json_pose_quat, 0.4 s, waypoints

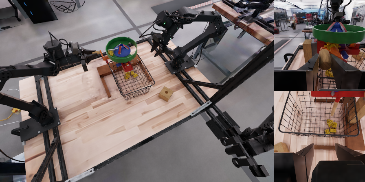R 31 -263 209, 1 58 -81, 100 1 1, 36. L 145 61 248, -3 -99 -10, -100 3 -1, 19. Camera -445 102 774, 44 -23 -87, -46 -89 1
{"right": {"position": [0.031, -0.263, 0.209], "rotation": [0.213, -0.669, -0.677, -0.221], "gripper": 0.036}, "left": {"position": [0.145, 0.061, 0.248], "rotation": [0.477, 0.513, -0.535, 0.472], "gripper": 0.019}}

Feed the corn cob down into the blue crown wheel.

{"right": {"rotation": [0.213, -0.668, -0.677, -0.222], "gripper": 0.037}, "left": {"position": [0.122, 0.061, 0.265], "rotation": [0.482, 0.507, -0.536, 0.474], "gripper": 0.000}}
